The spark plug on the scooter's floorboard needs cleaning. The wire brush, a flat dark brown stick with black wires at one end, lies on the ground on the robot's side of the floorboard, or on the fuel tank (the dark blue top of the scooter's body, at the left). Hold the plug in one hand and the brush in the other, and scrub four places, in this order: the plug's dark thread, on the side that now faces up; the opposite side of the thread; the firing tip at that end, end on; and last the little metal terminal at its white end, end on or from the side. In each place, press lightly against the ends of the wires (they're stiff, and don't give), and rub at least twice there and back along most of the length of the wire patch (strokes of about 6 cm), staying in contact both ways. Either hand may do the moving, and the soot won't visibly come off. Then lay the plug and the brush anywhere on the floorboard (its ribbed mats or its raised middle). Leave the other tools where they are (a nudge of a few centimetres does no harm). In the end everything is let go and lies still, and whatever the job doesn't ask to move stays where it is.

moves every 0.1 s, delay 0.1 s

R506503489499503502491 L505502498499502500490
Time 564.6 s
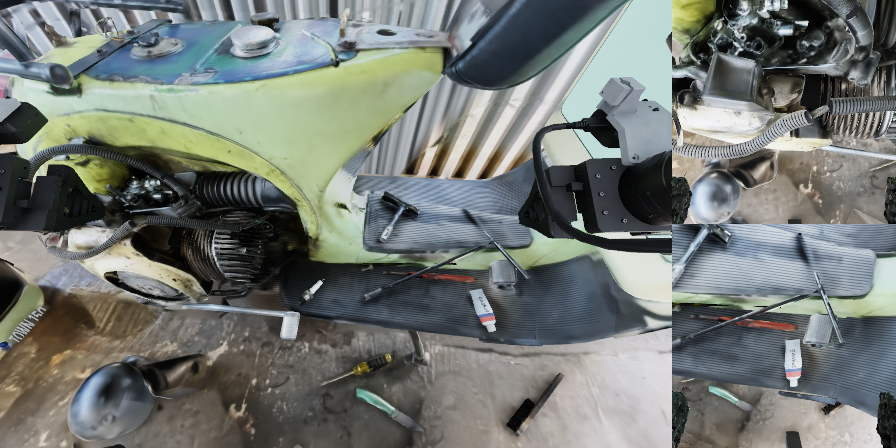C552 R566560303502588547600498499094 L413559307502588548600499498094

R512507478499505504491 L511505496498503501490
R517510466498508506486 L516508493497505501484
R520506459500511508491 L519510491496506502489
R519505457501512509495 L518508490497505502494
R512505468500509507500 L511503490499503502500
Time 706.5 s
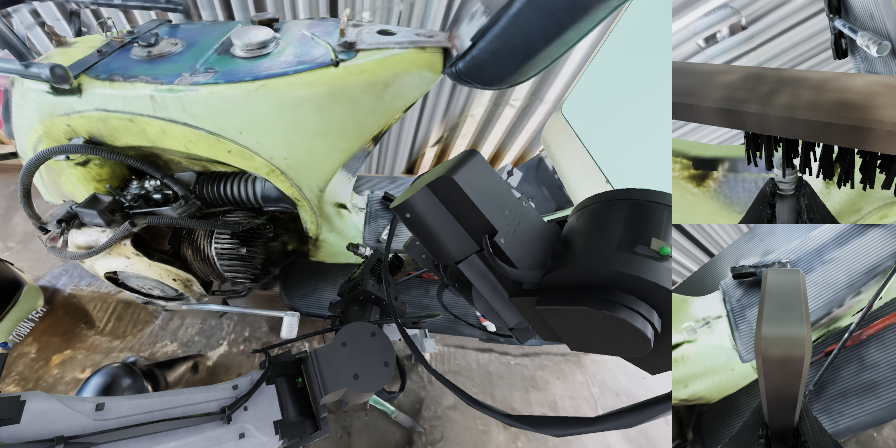C552 R533578306508572569579538452011 L514587307528508596453588506011

R502499501 L502501498
R502499501 L501501499
R502499501 L501501499
R502499501 L500502499
R502498501 L500503500
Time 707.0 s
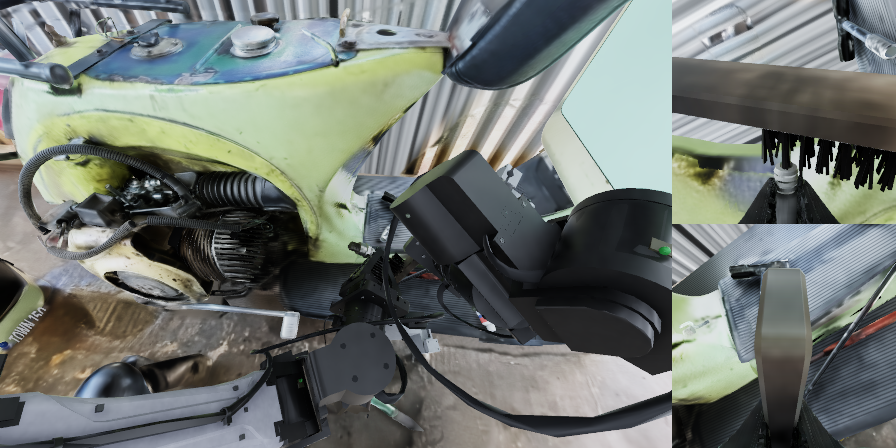C552 R533578306508572569579538452011 L515586307529507595455589507011

R502499501 L500503500
R502499501 L500503500
R501499501 L499503500
R501499501 L499503499
R501499501 L493514497498500501490
R501499501 L488523495497500502490
R501499501 L487525494497500503490
R501499501 L483530493496500505490
R502498502 L481534494496499508490
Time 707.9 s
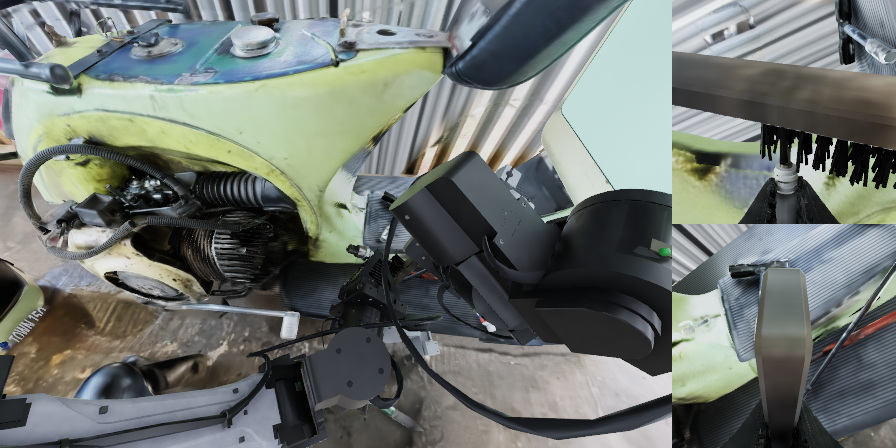C552 R533578306508572569579537452011 L514587306530506595459591507011

R501498502 L480537495495499510490
R501498502 L480536496495498511490
R500498502 L481534498495498511490
R500499502 L482532498495498512490
R500499502 L481533498495498513490
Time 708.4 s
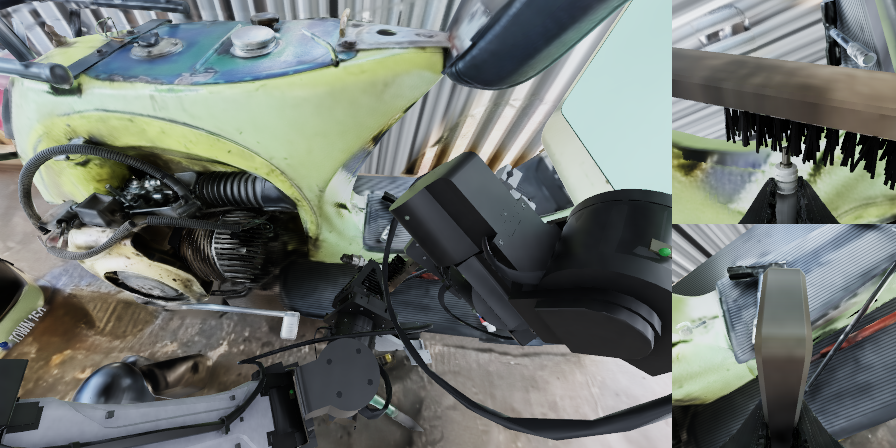C552 R533578306509571569580537452011 L512590304531507595461592506011

R499499502 L480535498495498514490
R499499502 L479537497495498515490
R498499501 L480537498495498515490
R498499501 L481534498495499515490
R498499501 L483532498496499514490
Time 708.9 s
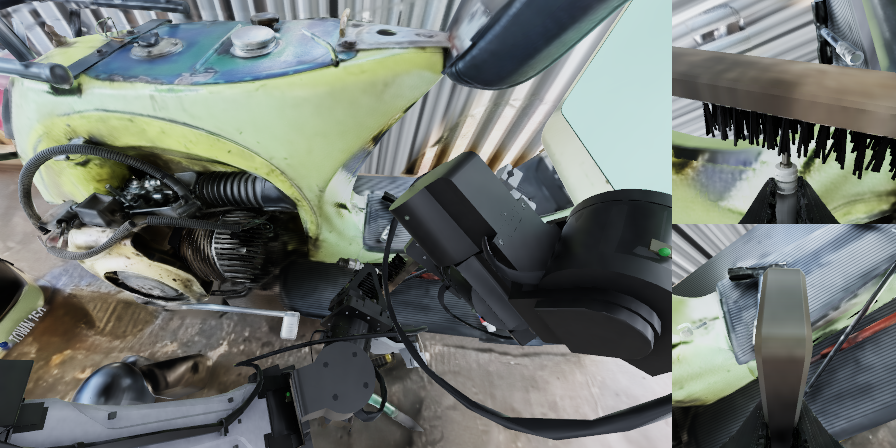C552 R533578306509571570579537452011 L511592304530508595461592504011

L483532499496499515490
L483531499496499514490
L484531499496498515490
L484530499496498515490
L486527500496499514490
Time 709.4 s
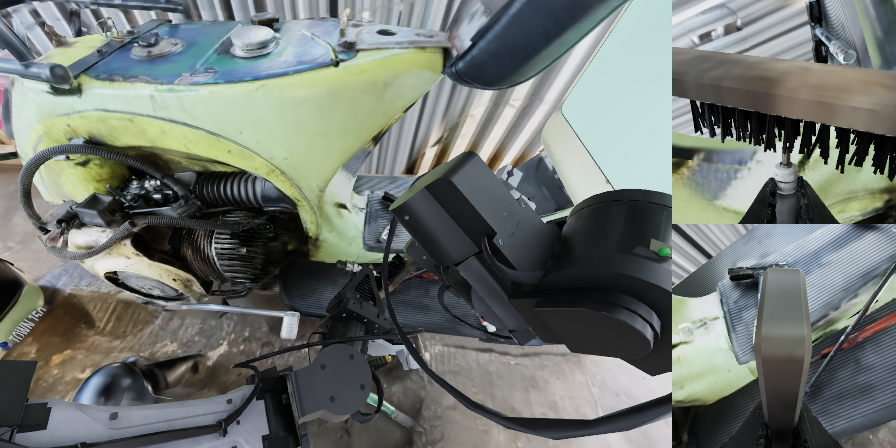C552 R533578306509571570579537452011 L509594303530509595459591504011

L490521501497499511490
L493515501498499509490
L495511502498499507490
L495510502498499507490
L496508501499500505490
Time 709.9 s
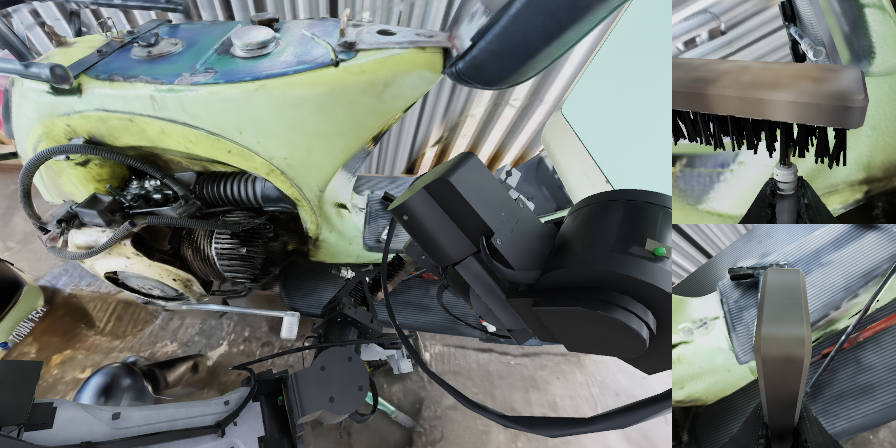C552 R533578306509571570579537452011 L507598303529513595454589502011

L498504500499500503490
hold
L501498500
L501497500
L501497500
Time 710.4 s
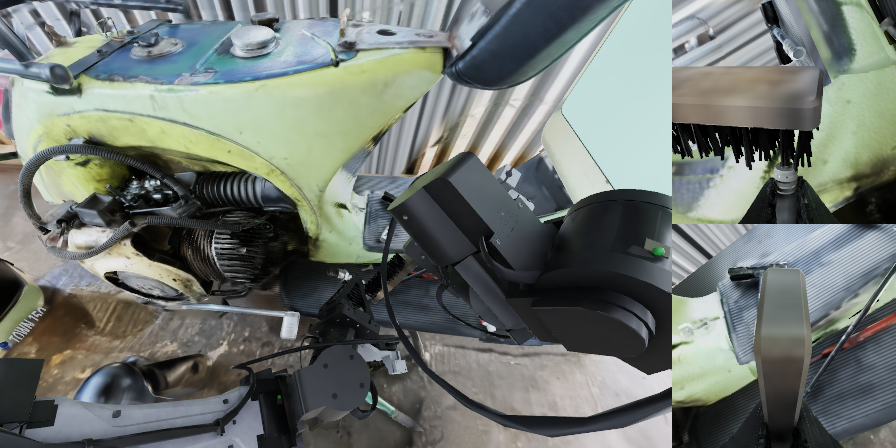C552 R533578306509571570579537452011 L506601303527517595449586500011

L501497500
L501497500
L501497500
L501497500
L501497500
L508485503503500497490
L515474505505501496490
L521464508506501495490
L526455509507501492490
R498501498 L527452508507502488490
R498504497 L527452506507503485490
R497506496497499501490 L523459503506503484490
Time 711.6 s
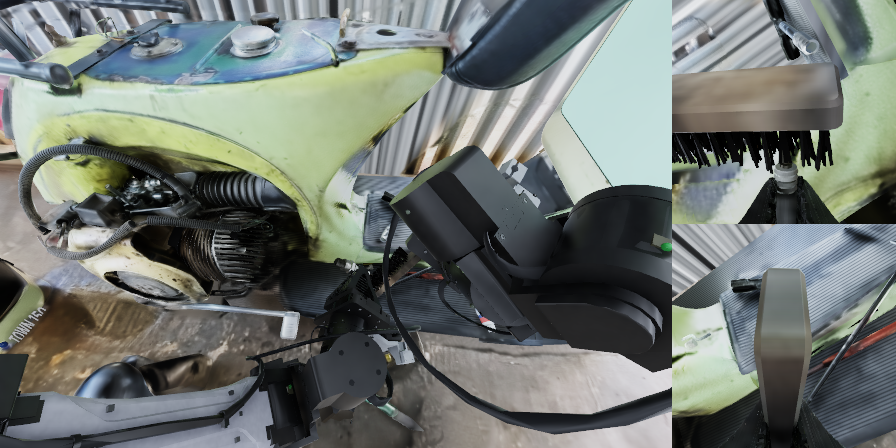C552 R534576308511569572579538451011 L509597306524516596443582501011

R497506496497499501490 L520465501505504485490
R497506496497498501490 L519467500505504485490
R497507496497498501490 L519467500505504485490
R497506496497499501490 L519467500505504485490
R497506496497499501490 L519467500505504484490
R498506497 L517470499505504485490
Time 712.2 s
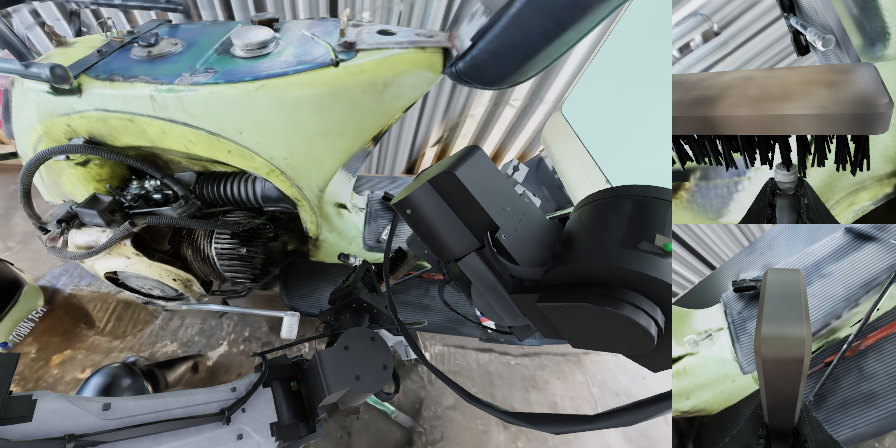C552 R534576307510569571578539451011 L510594307524515596444583502011

R499504498 L513477498504504487490
R500503499 L510483497503504489490
R500502500 L509485497503503490490
L508486498503503491490
L508486498503503491490
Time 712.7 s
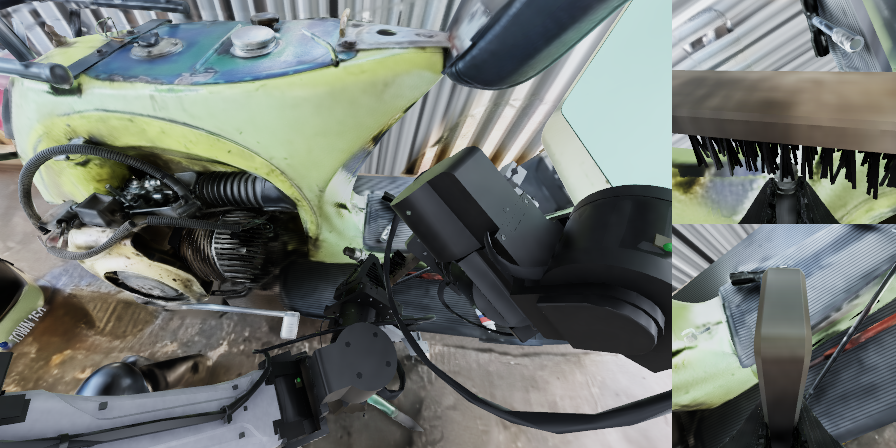C552 R533577307509571570578539450011 L512591307526512596448585504011

L506488498502502492490
L504491498502501494490
L503494498501501496490
L502496498501501497490
L502497498
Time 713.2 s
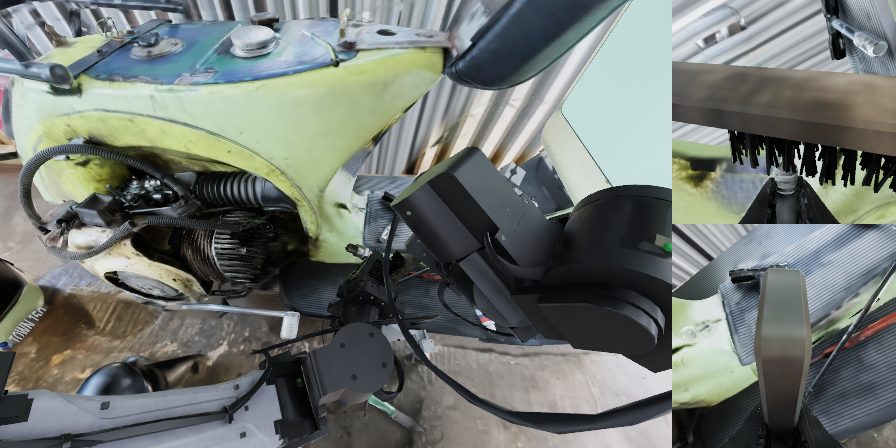C552 R533577307509571569578538451011 L514588307528508596453588506011

L502498498
L501500499
hold
hold
hold
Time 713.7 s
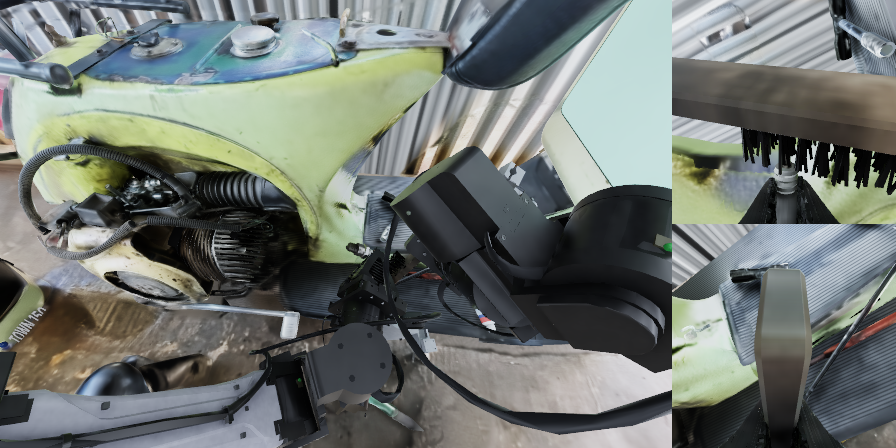C552 R533577307509571570578538451011 L514587307529507595455589507011

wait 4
L494512497498500501490
L489520495497499502490
L488522494496499502490
L484528494496499503490
R502499502 L482531494495499505490
R503498503 L480534494495499507490
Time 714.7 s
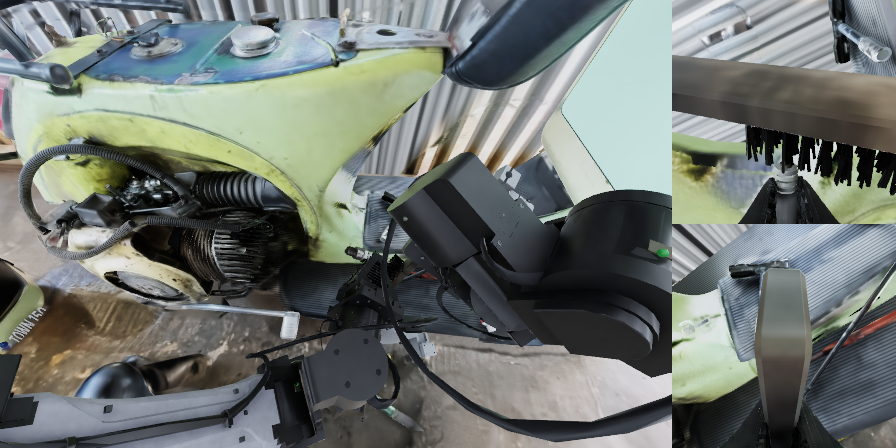C552 R532578306508572569579537452011 L513588306530506595458590507011

R504497503 L480536495494498509490
R505495503503502499490 L480536496494498511490
R505494503503502499490 L481536497494498512490
R505494503503502499490 L480538497494498514490
R504494503503502500490 L478540497494498515490
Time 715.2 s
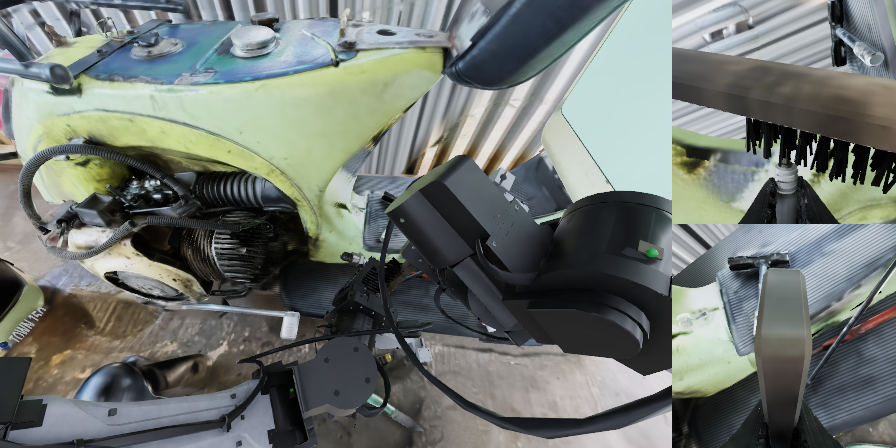C552 R532579306507573568580537452011 L512589305531506595462592507011

R504494503503502500490 L477542496494497517490
R504494503503502500490 L477543497493497517490
R503494503503502500490 L478542498493497518490
R502495502502502501490 L477541498494496518490
R502495502 L477541499494496518490
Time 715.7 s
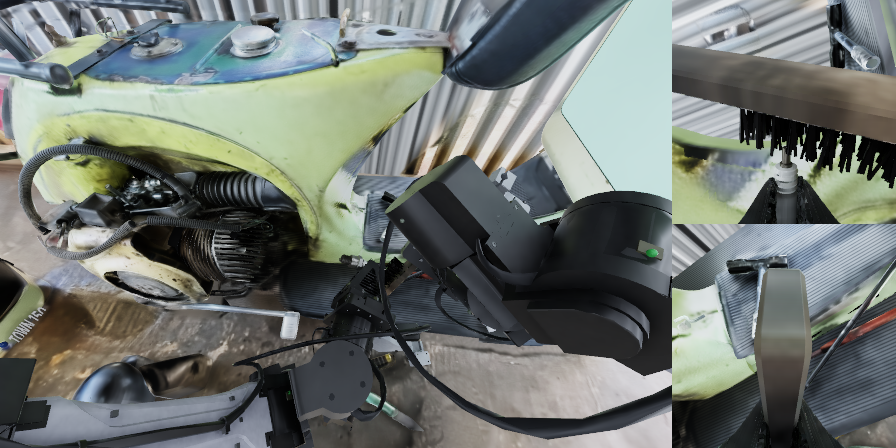C552 R532579306509572569580536452011 L512590304532506594464593507011

R501496502 L477541499494496518490
R501496502 L478540499494496518490
R500496501 L478540499494496519490
R500497501 L479537500494496518490
R498500497 L482528503495495515490
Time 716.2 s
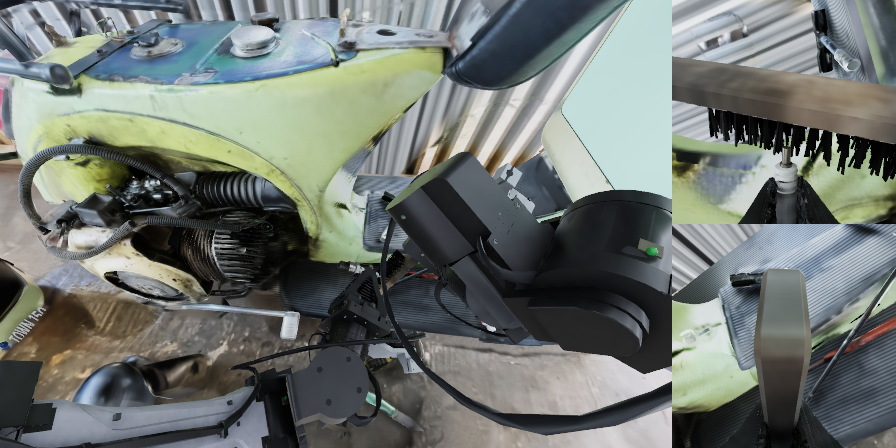C552 R532576308510568572577541451011 L511595302534510593458591505011

R503509489493496496490 L484511510498493508490
R506513486491495493490 L488501510500493503490
R506513486491495493490 L490496509501494500490
R506513486491496493490 L491494508501494498490
R505513487491496493490 L494493505502495498490
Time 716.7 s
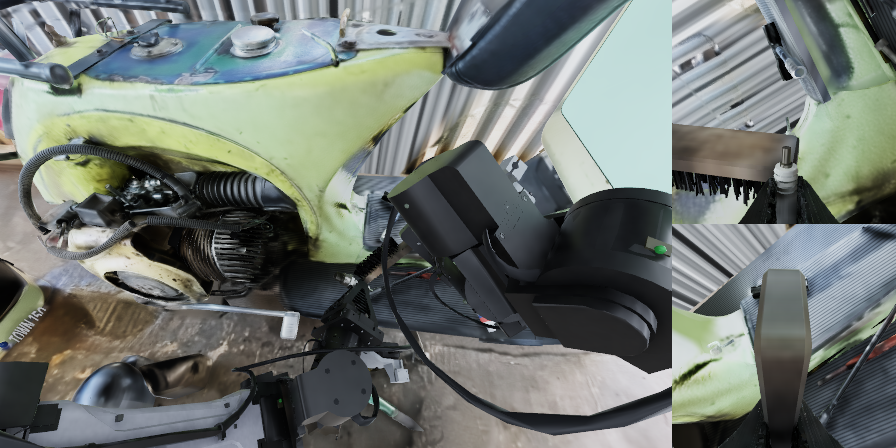C552 R531574310508566575575546452011 L508602301532518593448585502011

R505512487492496494490 L495493505502496498490
R505512488492496494490 L495493505502496498490
R506512488492496494490 L495493504502496498490
R506511489493497494490 L495493504502496498490
R507511489493497494490 L496493504502496498490
R507511489493497493490 L496494504501496498490
R507511489493497493490 L497494504501497498490
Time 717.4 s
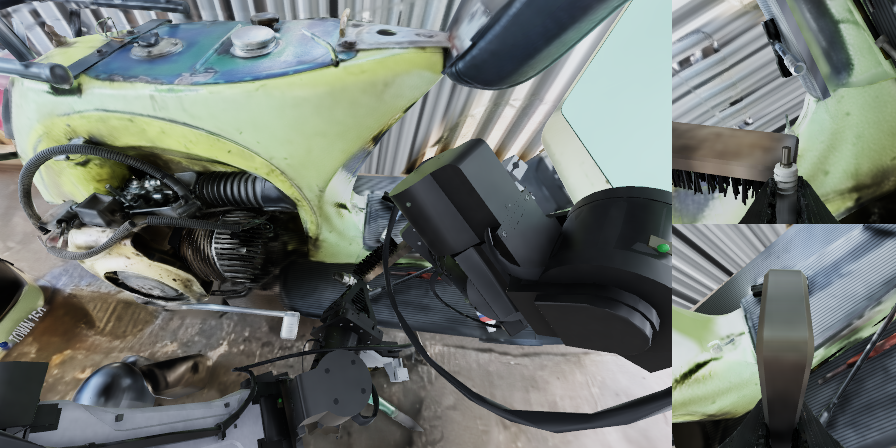C552 R531574310507566575574547452011 L508602301531518593448585501011

R507511490493497493490 L497495503501497498490
R507512490493498493490 L497496503
R507512490494498493490 L497496503
R507512491494498493490 L497496503
R507512491494498493490 L497496503
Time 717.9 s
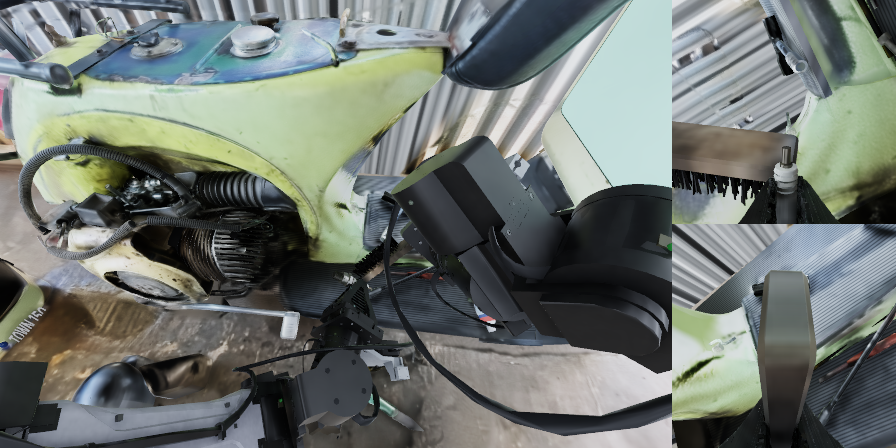C552 R531574310506566574574547452011 L508602302531517594448586501011

R507512491494498493490 L497496503
R507513491494498493490 L497496503
R507512491494498493490 L497496503
R507513491494498493490 L498496503
R507513491494498493490 L497496503
R507513491494498493490 L498496503
R507513491494498493490 L493497496
R507513491494498493490 L490497491
R507513491494498493490 L488497487
R507513493495499493490 L487497489
R505510496497501495490 L487497491
R498499507504504502490 L494501489499504500490
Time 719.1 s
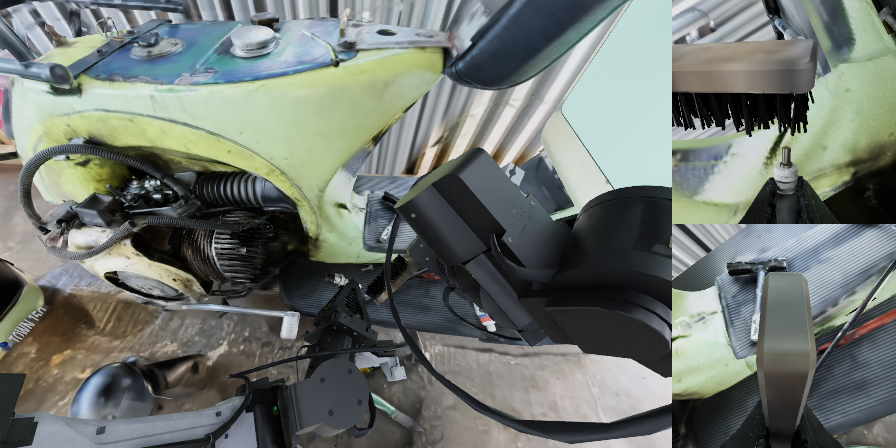C552 R534577305508573568581536453011 L504600301525515596449586500011

R490488517510506508490 L499506486498508501490
R488486520512506510490 L502508485498510501490
R488486520512506510490 L504507485498511501490
R488486520512506510490 L505507485498511501490
R489487518510505509490 L508507486497512502490
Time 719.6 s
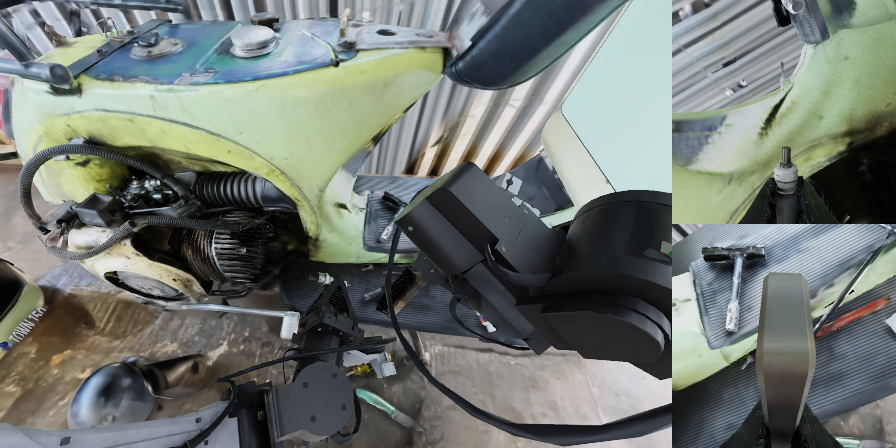C552 R536580303512576564583529451011 L498597300519512597451587499011

R490489515509503507490 L511508486497512502490
R491491512507502506490 L513510487497512503490
R493492509505501505490 L513513487497512503490
R495494506503500503490 L513514487497512504490
R497497503 L513514487497512504490
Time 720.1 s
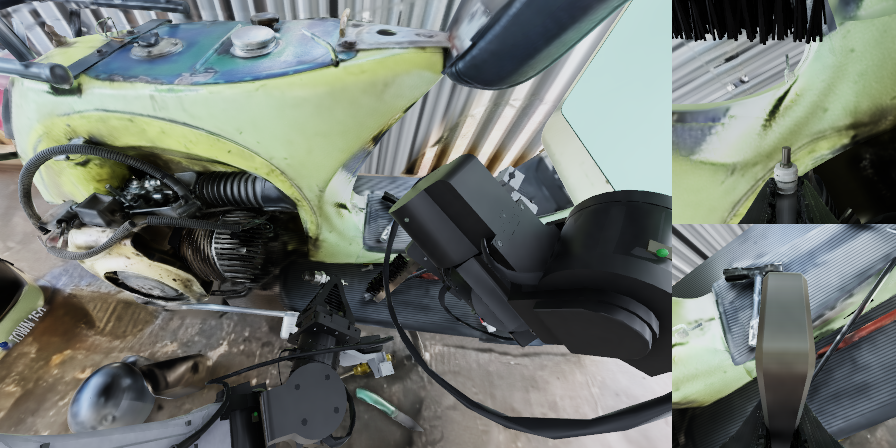C552 R534578306510571569579537451011 L497596300519512598452588499011

R498498502 L514511488497512503490
R499498501 L515507490497511502490
L515505492498510501490
L511504495498508501490
L507504497498505501490
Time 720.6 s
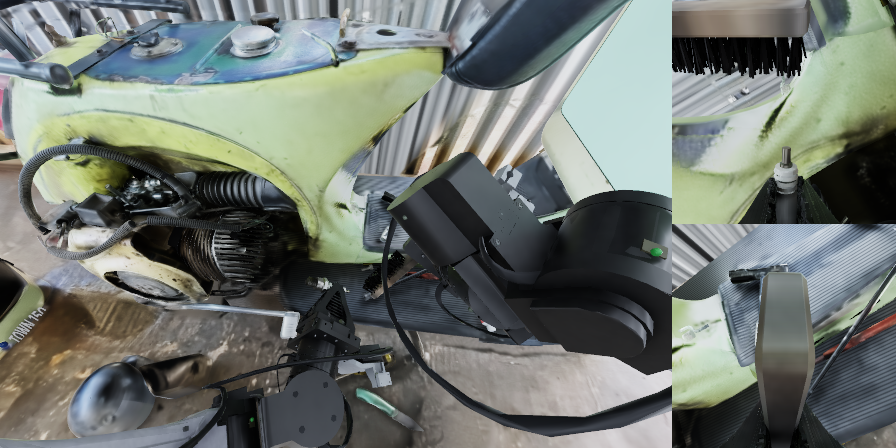C552 R533578307509571570578538451011 L498598298523513596450587500011

L504503498499503501490
L502501499
hold
hold
hold
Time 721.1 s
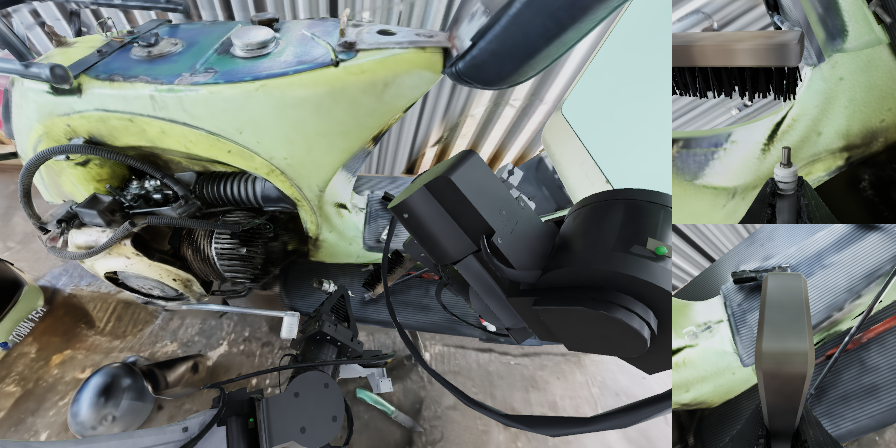C552 R533577307509570570578539451011 L500599297528515595449586501011

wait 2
R502501499498497496490 L497502502496498496490
R504501499497494493490 L496505503492497492490
R505501500496492489490 L494506507487494488490
R507502500495490487490 L494506510483492485490
R508502501494489485490 L494505513481490484490
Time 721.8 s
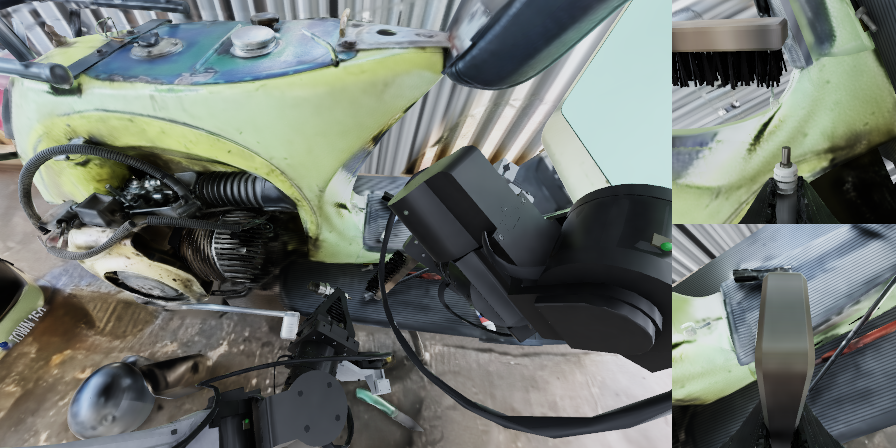C552 R533576307509571570582535454011 L499600297528519594453588496011

R510503501493489484490 L492505514480489483490
R510503501493488484490 L491508513478489485490
R510503500492488484490 L491511512477489487490
R510504500492488484490 L492510511477489487490
R509503501491488484490 L492509510477488486490
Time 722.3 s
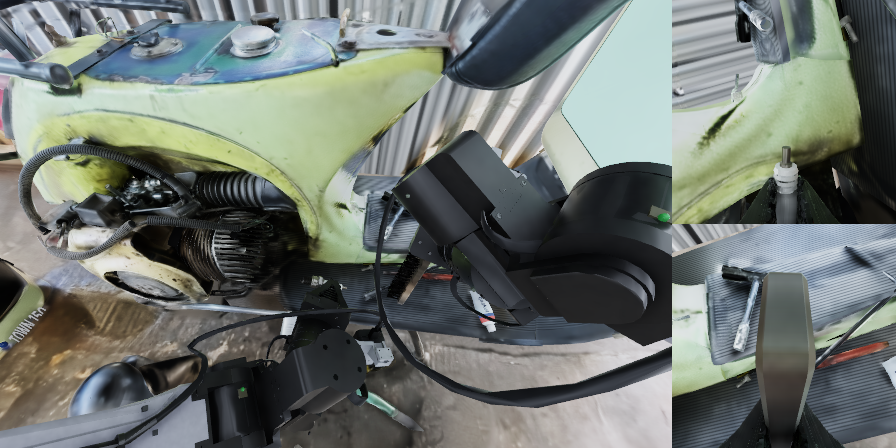C552 R536576309514572568592515465011 L496602302521539590473591467011

R509504501491488484490 L492509509478488486490
R510504501491488485490 L493508509478488485490
R511504500491488485490 L494508508479487485490
R511503499491489486490 L495509508479487485490
R509502500491489486490 L498511507479487486490
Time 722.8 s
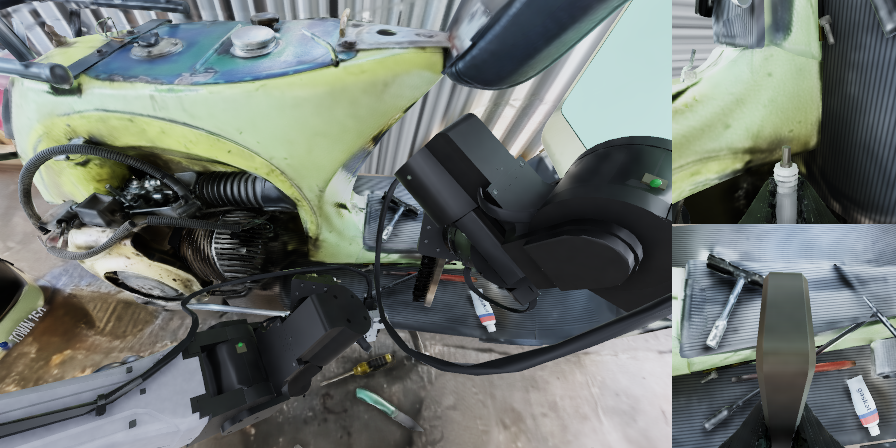C552 R539575311519573565597497475011 L494604305518556581492583445011

R509503500491489486490 L499514507478487488490
R510503500491489486490 L501520507476487490490
R511503499491489486490 L502524507475487492490
R510502500492489486490 L503528506475486493490
R510502500492488485490 L504530505475486494490
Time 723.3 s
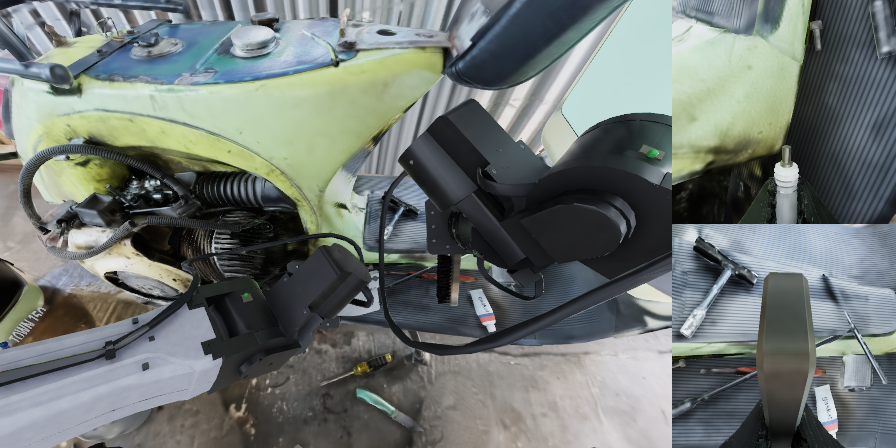C552 R542574312523575562597478489011 L494607308517573566516564425011

R510502501492489485490 L505533504474486495490
R510502502493489485490 L505535505474486496490
R511501502493490485490 L505536505474486497490
R511501502494490484490 L505538504474486498490
R511500503494490484490 L504536504475486498490
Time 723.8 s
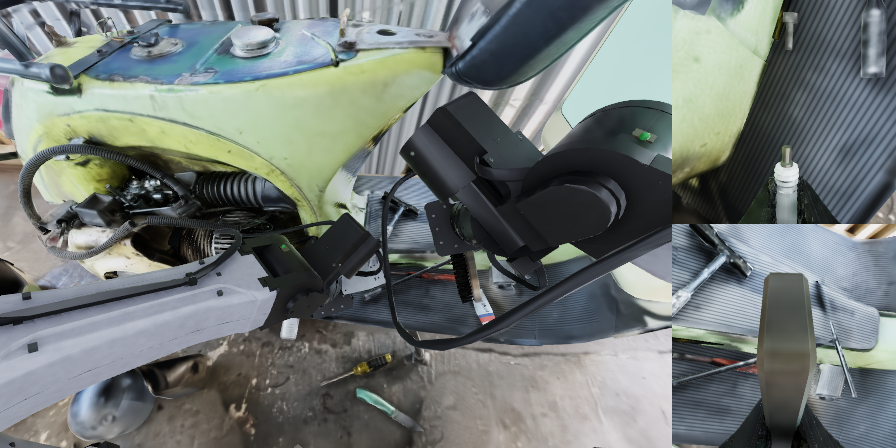C552 R544574314526575561593463505011 L497617312514588546532540414011

R511500503494491485490 L503533503478487499490
R510501502495493488490 L500525501483490500490
R510501502496494488490 L498522500489493501490
R510501502496494489490 L497521501493496502490
R509501502496495489490 L497521503495497502490
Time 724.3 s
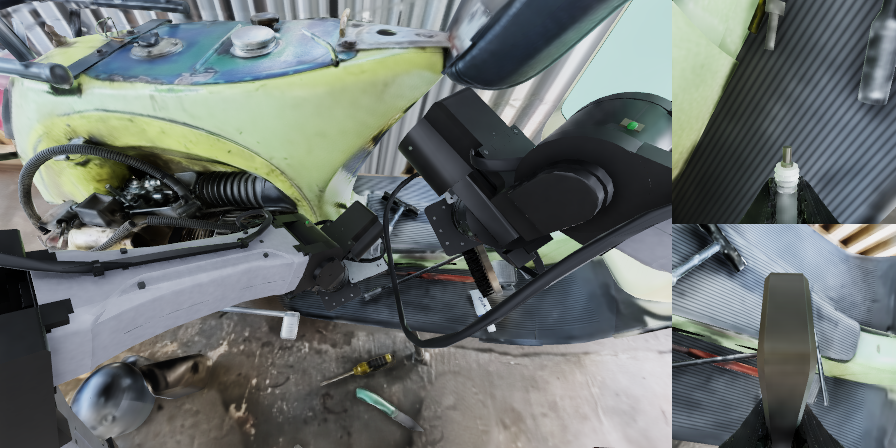C552 R545573315530574560586452517011 L499624313512594531543524413011

R509501502496495490490 L497522504496498503490
R509500502496494489490 L497521504497498502490
R509500502496495490490 L497520504497498502490
R509501502496495490490 L497521504497498501490
R509501503496495490490 L496523503497498502490
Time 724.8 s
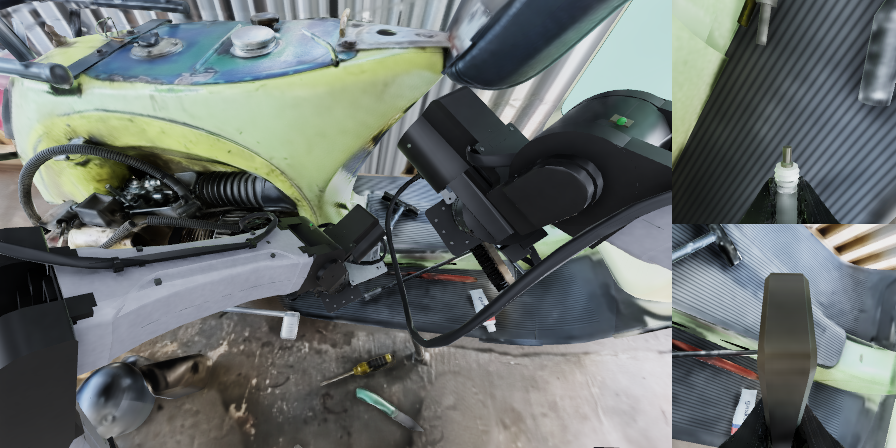C552 R546573316532573560580445524011 L499627313511595530543523413011

R508502502497497491490 L496523503497498502490
R507501501497498494490 L495521502497498502490
R506501500498500496490 L495520502497498502490
R506501499499500497490 L494519501497498502490
R506501499499501497490 L494518501497498502490
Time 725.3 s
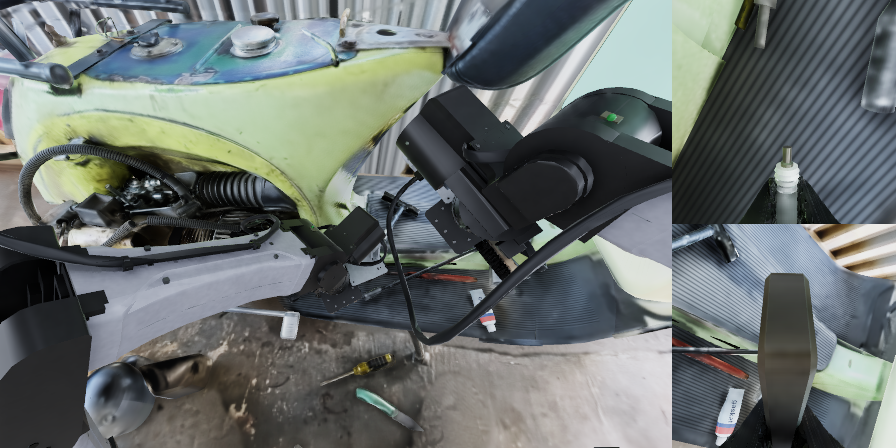C552 R547573317533572560575441530011 L499628313511595530543523413011

R506502498499501497490 L494518501497498502490
R506502498 L495515501497498502490
R505502498 L497509501
R503502499 L500503500
R502502499
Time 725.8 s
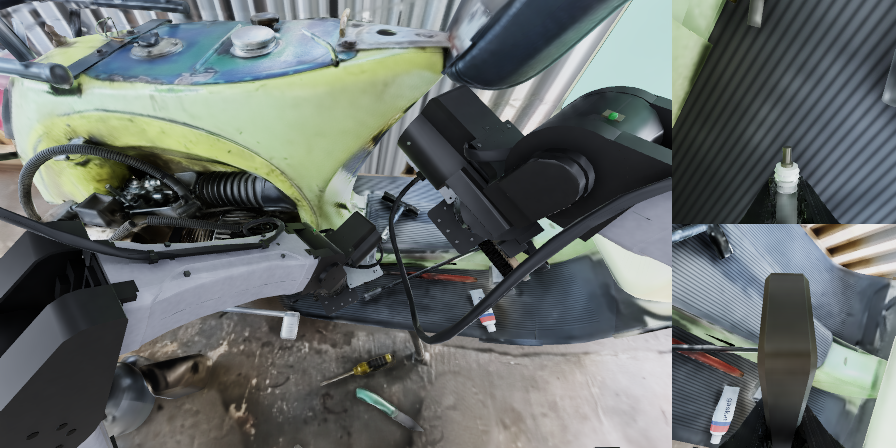C552 R548573317535572560574439529011 L497633314509596528545521413011

R501502499
R500502499
R500502499
R500502499
R500502499
R500502499
R500502499
R500502499
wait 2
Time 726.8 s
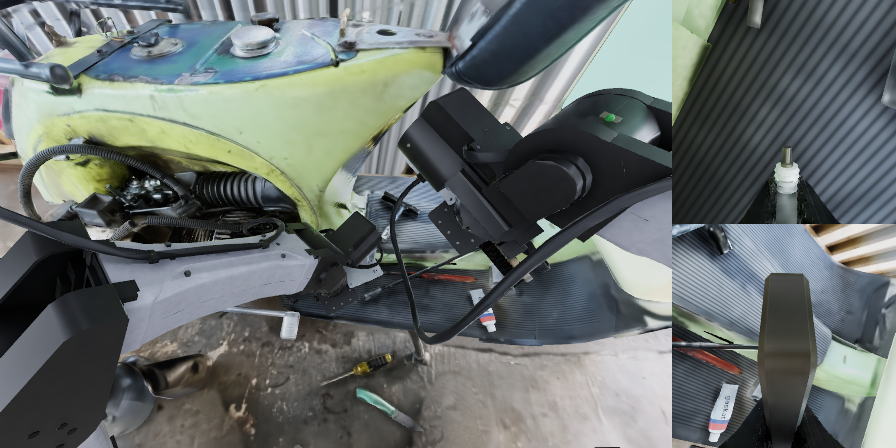C552 R548573317536572559573439530011 L497633314509596528545521413011

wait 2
L500499500500501500518
L500499500500500500518
R499500500498498500490 L500494500500501500514
R499501499496497499490 L500490499
R498504497491492497490 L496479494501502500500
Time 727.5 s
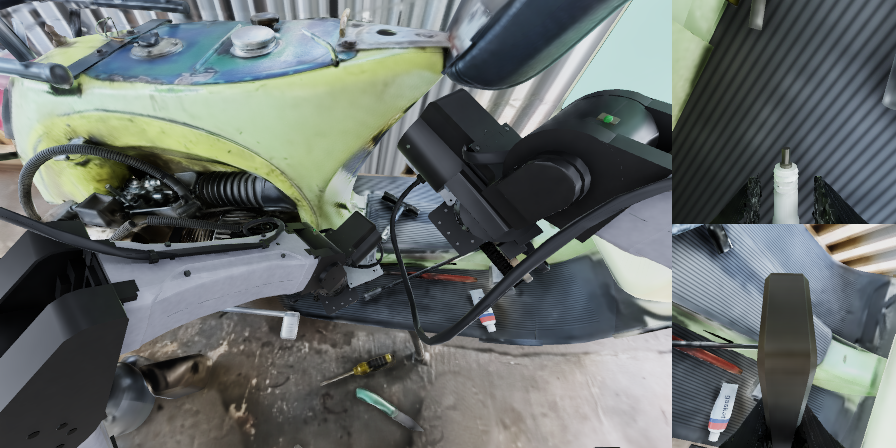C552 R548573317536572559573439530011 L498633314509596528545521413028

R496507495487488495490 L493468488
R493511493483485495490 L486462478502503499500
R490513491482484495490 L479459471502503499500
R487514489482483496490 L473467461501504500500
R486515487482483497490 L470477456500504502500
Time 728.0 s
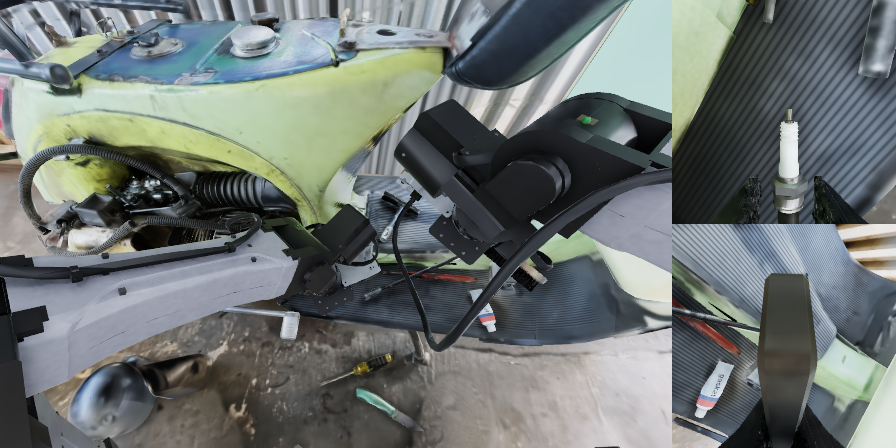C552 R549577315537577553561438548011 L495623310512594531545522413028

R487512489486487499490 L475487465499503503500
R485516487485487498490 L474488466500503503500
R483520484484485497490 L473487466501503502500
R483519485485487498490 L474488469
R482526481483486497490 L474485470502503501500
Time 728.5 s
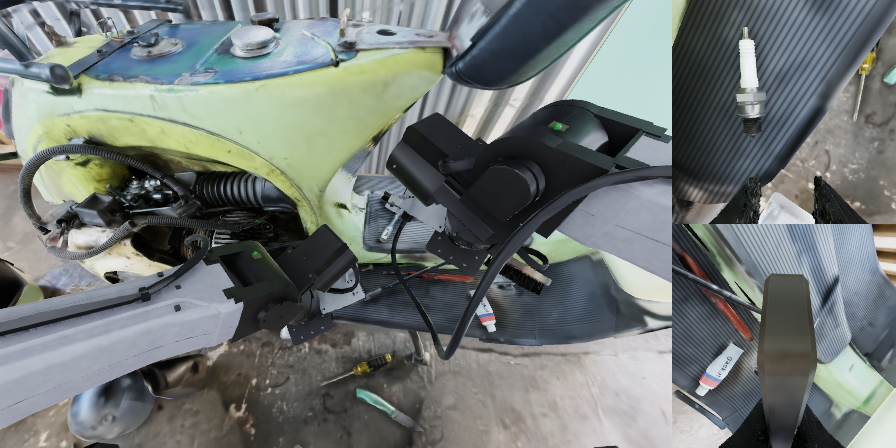C552 R547581312535581547551442564011 L488619298513595530541522411028

R482532479481485496490 L472487470502503501500
R479541476478482494490 L468489466502503502500
R477545476477481494490 L468489467502503502500
R476546479477481494490 L471491473502503502500
R476547482478482494490 L471493477501502503500
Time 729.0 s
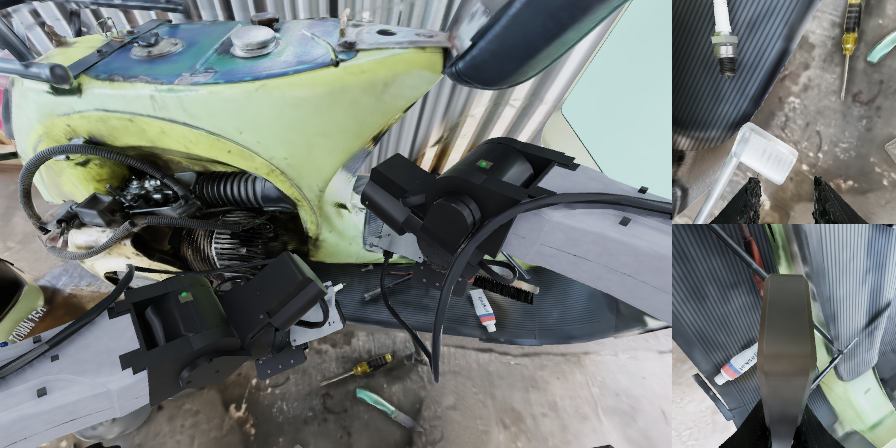C552 R541593306536586536531453583011 L479613286517594531537523410028

R475547487480482494490 L473496480501501504500
R474548489480481494490 L475498482501501504500
R476546492481482495490 L477499485501501504500
R478545494481482496490 L478500488501500504500
R480542495482484496490 L481500490501500504500
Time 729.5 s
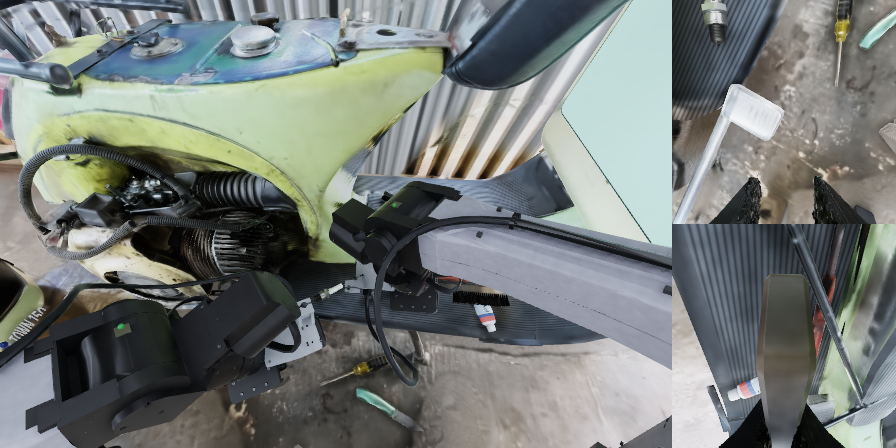C552 R536609304540588525509469595011 L474610280518593531536523409028

R482538495483485497490 L483501492501500504500
R484526494487489499490 L485501493501500504500
R484521495490491501490 L487502495501500504500
R485518495492493503490 L488501495501500504500
R486517495493495503490 L489501496501500504500
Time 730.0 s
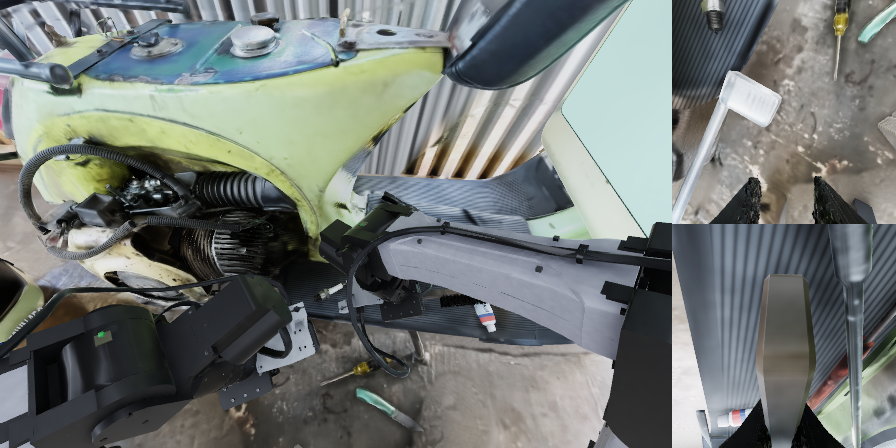C552 R533622304544588519491483598011 L472610279517594531535523409028

R488518494494496503490 L489501496501500503500
R490518492494498502490 L490501497501500503500
R491518491494498502490 L493501499
R493519490494499501490 L496501500
R494518489494499501490
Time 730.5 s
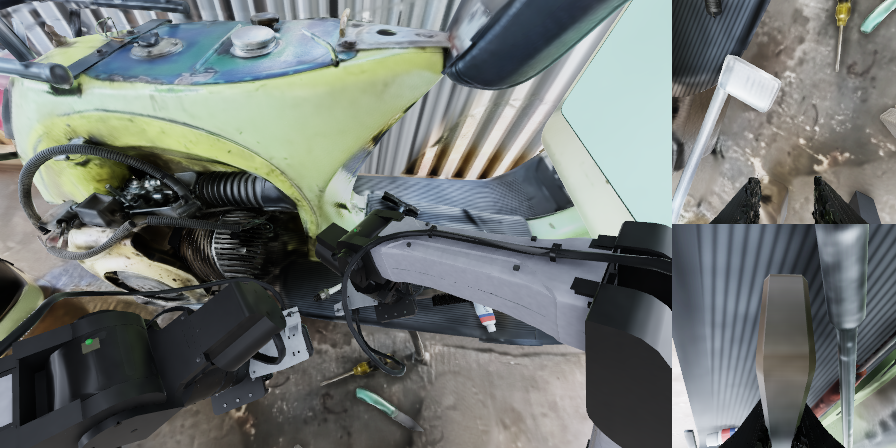C552 R531626306543588520488484598011 L469610278515594531535524410028

R495516489494499502490
R495515489494499502490
R495515489494499501490
R494513490494500502490
R495512489493500501490
